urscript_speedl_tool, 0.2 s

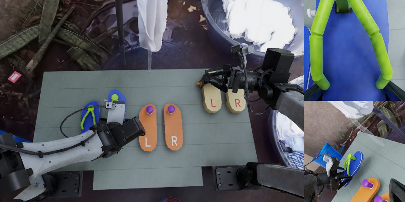R 193 555 271, -94 21 26, 32 75 58, 78. L -120 731 157, -10 83 54, 99 12 0, 60. Camera 883, 2 95 31, 100 -2 0

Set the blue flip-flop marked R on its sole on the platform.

speedl(in_tool([0.000, 0.000, 0.000, 0.00, 0.00, 0.00]), a=5) # right
rq_move(52) # right
speedl(in_tool([-0.086, -0.051, 0.048, -0.07, -0.08, -0.03]), a=5) # left
rq_move(206) # left
